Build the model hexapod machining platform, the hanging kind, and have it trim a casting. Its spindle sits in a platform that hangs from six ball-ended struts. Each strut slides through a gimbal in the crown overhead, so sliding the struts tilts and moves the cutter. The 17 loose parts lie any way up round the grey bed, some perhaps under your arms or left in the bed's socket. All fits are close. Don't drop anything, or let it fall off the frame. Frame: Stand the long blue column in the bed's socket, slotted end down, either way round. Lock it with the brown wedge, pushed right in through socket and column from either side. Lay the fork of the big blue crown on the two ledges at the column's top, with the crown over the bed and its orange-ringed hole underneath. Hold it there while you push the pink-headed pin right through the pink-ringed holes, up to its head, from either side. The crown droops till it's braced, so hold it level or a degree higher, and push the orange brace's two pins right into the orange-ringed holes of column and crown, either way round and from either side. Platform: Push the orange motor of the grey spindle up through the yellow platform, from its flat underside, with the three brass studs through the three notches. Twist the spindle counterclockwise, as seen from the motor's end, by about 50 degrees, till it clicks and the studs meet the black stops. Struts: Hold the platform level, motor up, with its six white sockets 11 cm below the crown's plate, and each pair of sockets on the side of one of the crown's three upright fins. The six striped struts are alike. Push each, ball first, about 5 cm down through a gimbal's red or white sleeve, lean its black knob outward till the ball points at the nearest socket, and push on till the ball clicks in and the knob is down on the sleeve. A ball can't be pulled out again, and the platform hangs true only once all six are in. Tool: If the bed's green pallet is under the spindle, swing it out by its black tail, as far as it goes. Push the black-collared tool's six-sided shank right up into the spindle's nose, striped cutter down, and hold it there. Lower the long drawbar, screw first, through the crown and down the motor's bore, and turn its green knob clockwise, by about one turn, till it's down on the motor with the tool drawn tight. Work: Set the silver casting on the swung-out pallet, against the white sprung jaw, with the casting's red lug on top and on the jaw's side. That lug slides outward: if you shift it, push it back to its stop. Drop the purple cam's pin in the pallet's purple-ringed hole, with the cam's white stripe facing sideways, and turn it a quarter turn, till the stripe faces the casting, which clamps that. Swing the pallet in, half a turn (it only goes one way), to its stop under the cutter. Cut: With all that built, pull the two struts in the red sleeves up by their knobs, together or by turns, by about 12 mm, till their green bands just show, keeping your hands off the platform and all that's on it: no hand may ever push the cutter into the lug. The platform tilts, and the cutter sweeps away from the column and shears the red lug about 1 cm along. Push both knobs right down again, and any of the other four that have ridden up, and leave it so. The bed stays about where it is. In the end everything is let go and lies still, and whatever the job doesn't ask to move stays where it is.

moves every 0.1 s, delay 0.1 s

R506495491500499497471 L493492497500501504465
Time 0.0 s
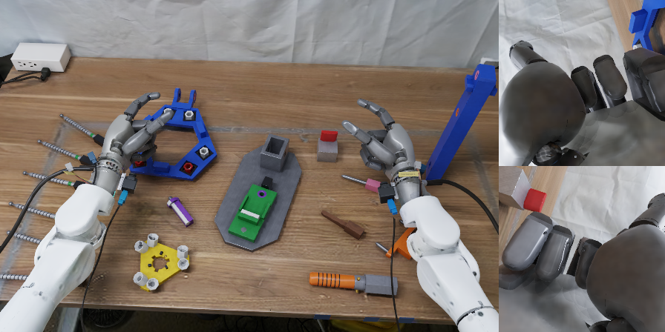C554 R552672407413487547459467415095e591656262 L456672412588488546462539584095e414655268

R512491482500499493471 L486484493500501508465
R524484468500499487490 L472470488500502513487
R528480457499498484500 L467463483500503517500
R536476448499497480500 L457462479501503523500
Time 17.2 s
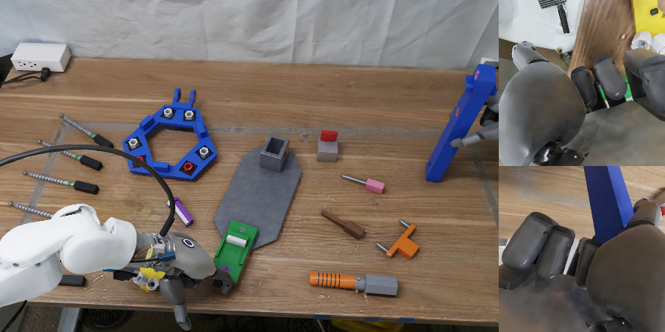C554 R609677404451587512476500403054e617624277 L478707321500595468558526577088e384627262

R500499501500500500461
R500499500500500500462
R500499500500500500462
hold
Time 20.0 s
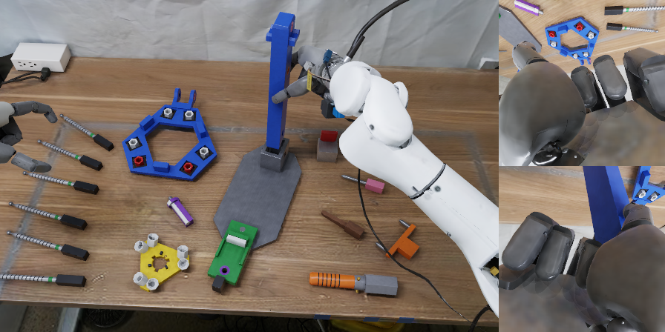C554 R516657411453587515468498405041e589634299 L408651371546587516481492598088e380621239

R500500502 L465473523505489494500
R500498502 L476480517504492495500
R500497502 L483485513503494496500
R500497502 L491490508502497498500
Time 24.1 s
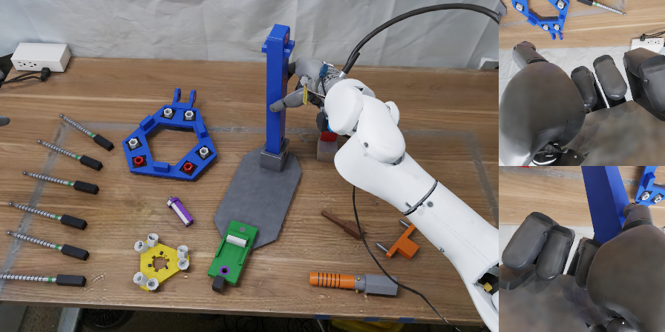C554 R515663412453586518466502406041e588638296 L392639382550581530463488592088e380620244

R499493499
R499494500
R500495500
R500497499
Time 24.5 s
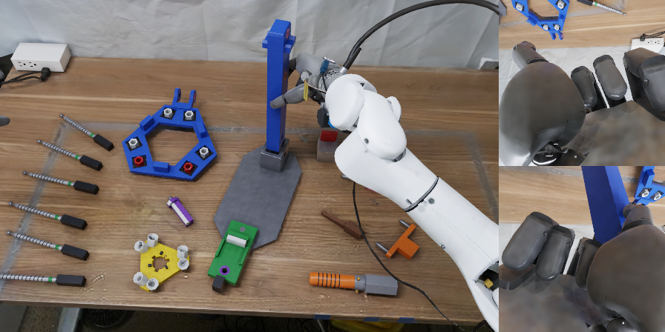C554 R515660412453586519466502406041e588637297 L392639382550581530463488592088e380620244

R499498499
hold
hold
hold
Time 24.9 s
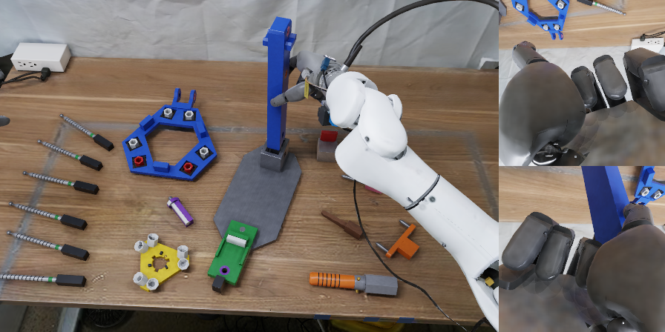C554 R515659412453586519466502406041e588637297 L392639382550581530463488592088e380620244

R499501498
hold
hold
hold
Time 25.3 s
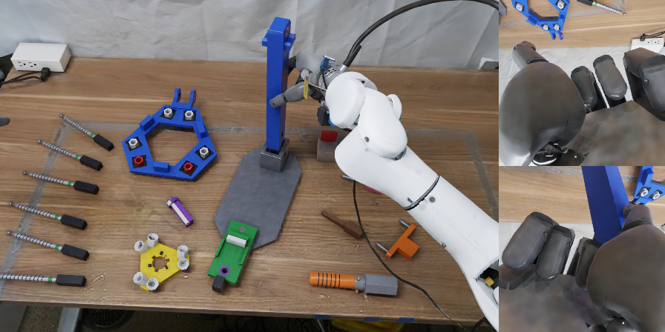C554 R515659412453586518467502406041e588637297 L392639382550581530463488592088e380620244

hold
R501503499500500501490
R502505499501500502490
R503505499
R503504499
R501502500500501501490
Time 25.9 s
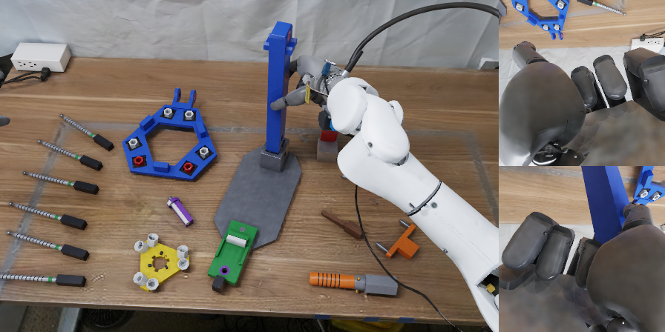C554 R516662411451585519467502406041e589638295 L392639382550581530463488592088e380620244

hold
R500502500
R500505500
R500507500
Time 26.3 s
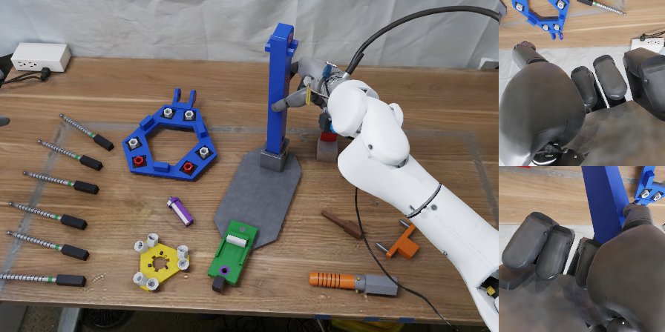C554 R516662411451585519466502406041e589639295 L392639382550581530463488592088e380620244

R500508501
R500509500
R500509500
R500508500
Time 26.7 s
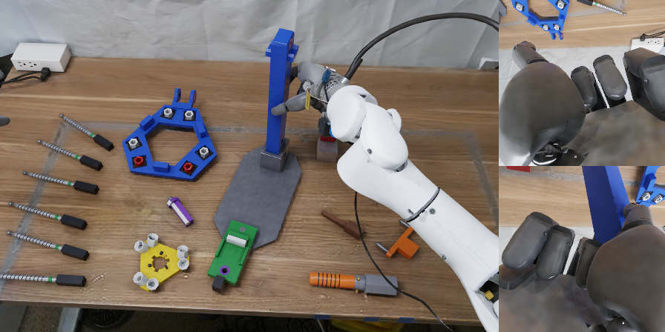C554 R516665411451585520466502406041e588640294 L392639382550581530463488592088e380620244

R500508500
R499508500
R499508500
R499508500
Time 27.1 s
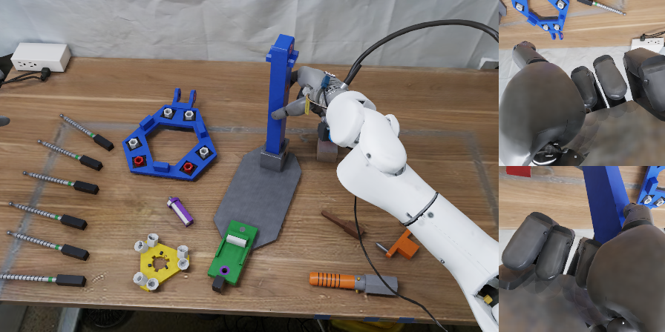C554 R516668411451585519466502406041e588641293 L392639382550581530463488592088e380620244

R499508500
R499508500
R499508500
R500510500
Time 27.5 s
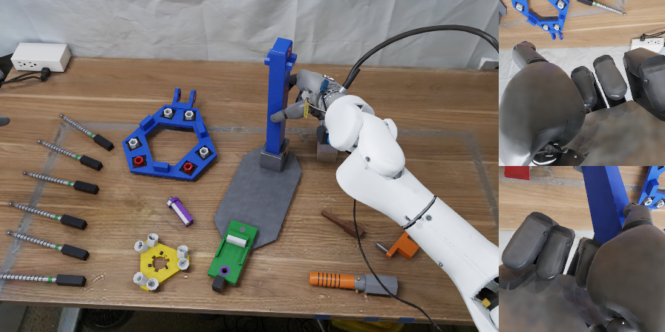C554 R516670411451585520466502406041e588642292 L392639382550581530463488592088e380620244

R500500500
R500500500500500500490
hold
hold
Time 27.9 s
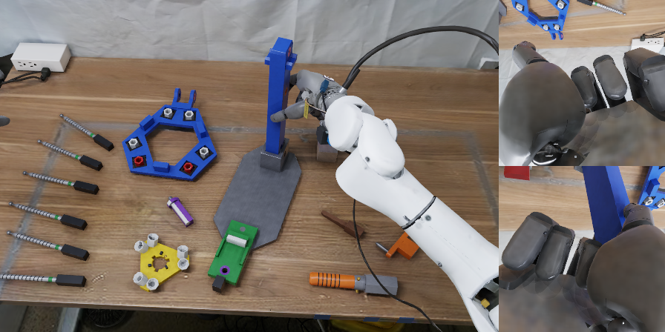C554 R516670411451585520466502406041e587642292 L392639382550581530463488592088e380620244

hold
hold
R500502499
R502504498499500499490
R502506498
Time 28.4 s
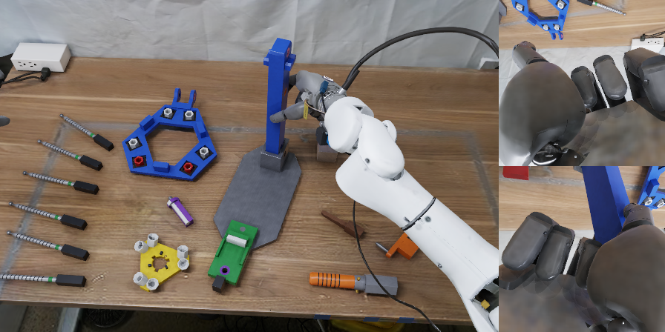C554 R516670411451585520466503406041e588642292 L392639382550581530463488592088e380620244

R501507499
R501508499
R501508499
R500508499
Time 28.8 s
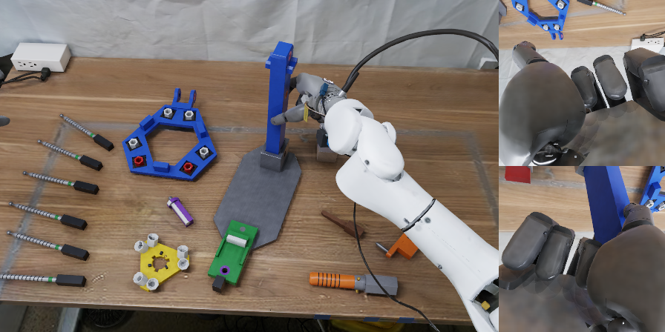C554 R516672411452585520466503406041e588642292 L392639382550581530463488592088e380620244

R500508499
R500507499
R500506499
R499505499
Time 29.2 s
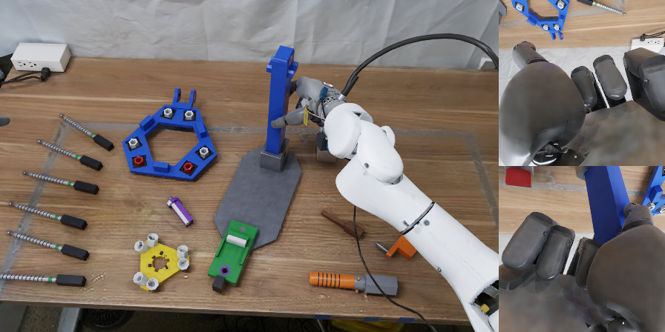C554 R516674411452585520466503406041e587643291 L392639382550581530463488592088e380620244

R499505500
R499504499
R500504499
R501504499
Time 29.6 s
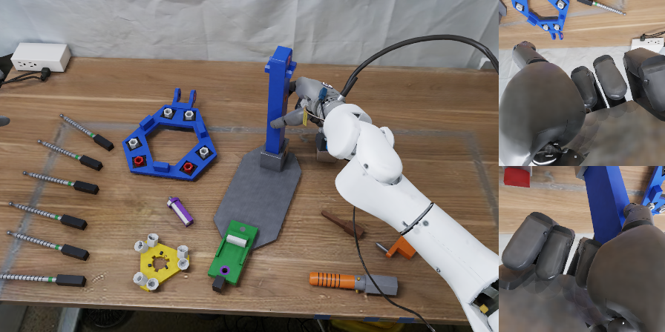C554 R516674411451585520466503406041e587643291 L392639382550581530463488592088e380620244

R501504499
R501504499
R501504499
R501504499
R501504499
R501504499499500500520
R501504499499500500520
R501504499499501500518
R500503499
hold
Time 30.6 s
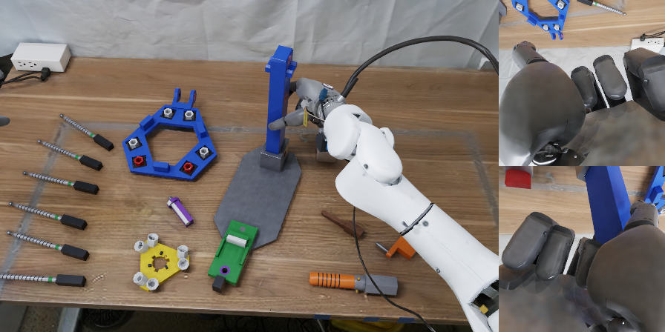C554 R516675411452585520466503406056e587643291 L392639382550581530463488592088e380620244

hold
hold
R505491498
R510482496
R523477488500501499500
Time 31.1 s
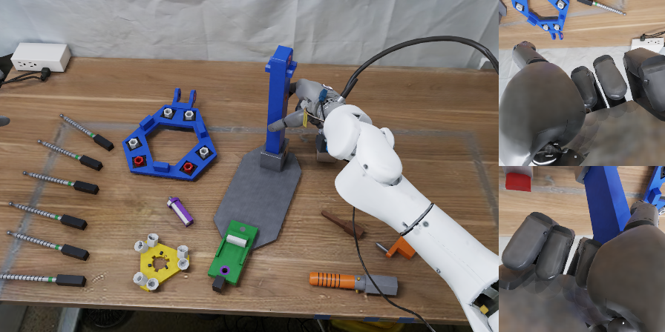C554 R517674410451585519466501406056e588643290 L392639382550581530463488592088e380620244

R534477480499503498500
R540499468498506495500
R540519460497508493500
R538533453495508493482
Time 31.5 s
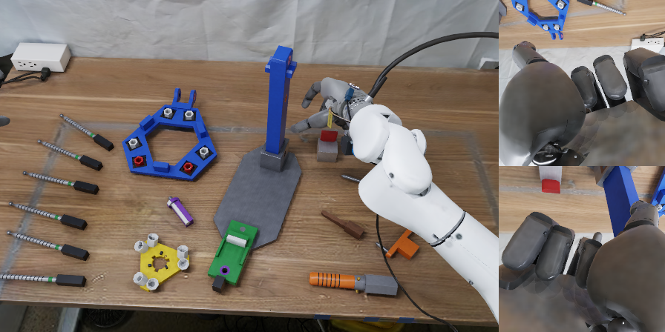C554 R529669401457588521460502408056e597641285 L392639382550581530463488592088e380620244

R537534451495508493482
R538534451495509493493
R538534452495508493500
R538534452495508493500
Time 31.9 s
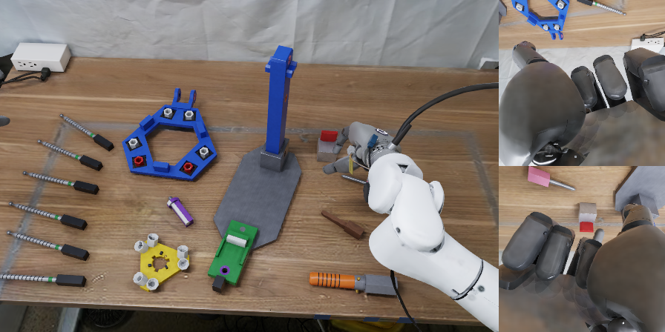C554 R544681383467592520449501414039e604643273 L392639382550581530463488592088e380620244

R539533452495508493500
R531532460495507494500
R524530468496506495500e501509472
R512525482498503497500e493514476
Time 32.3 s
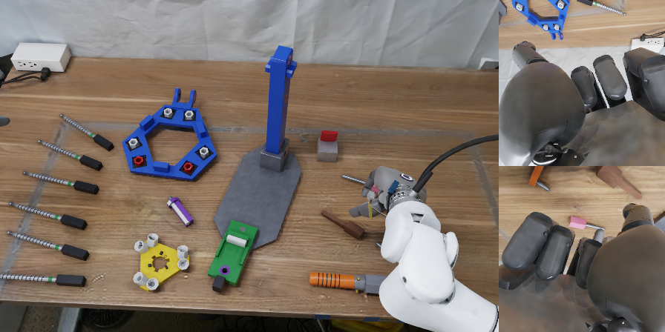C554 R558694366479596518440502420039e608644261 L392639382550581530463488592088e380620244

R502527490
R499520497
R501511500
R501504501
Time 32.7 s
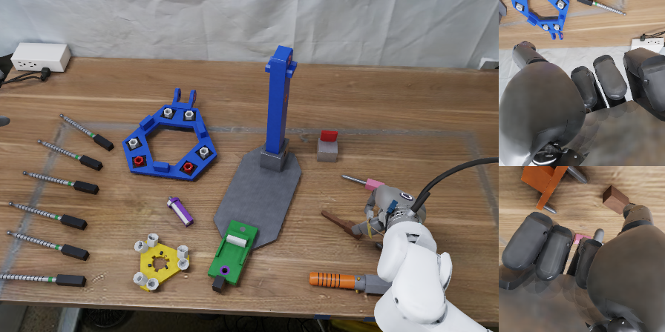C554 R559702364479597516440500420039e606648255 L392639382550581530463488592088e380620244

R501502501e493508493
Re493507493
hold
hold
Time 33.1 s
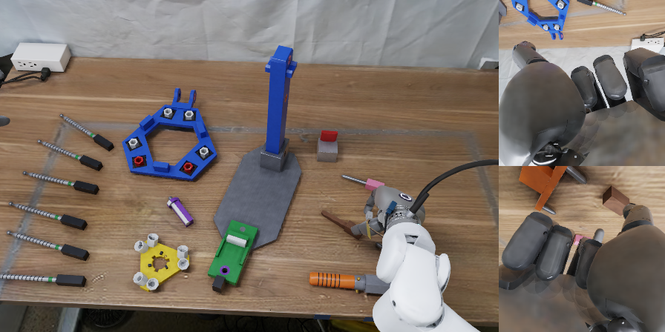C554 R559702364479597516440500420039e604650254 L392639382550581530463488592088e380620244

hold
R501498501
hold
hold
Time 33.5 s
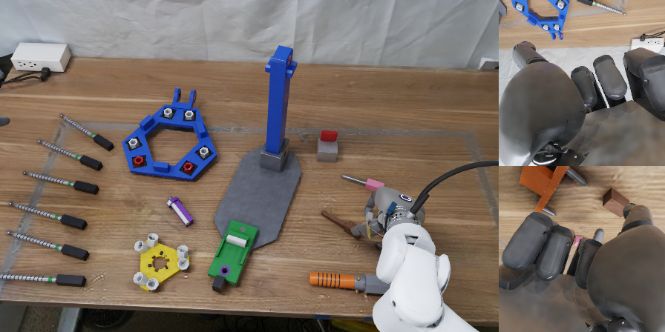C554 R559702364479597516439500421039e604650254 L392639382550581530463488592088e380620244

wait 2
R499511501
R497521502
R496528499
R496527499
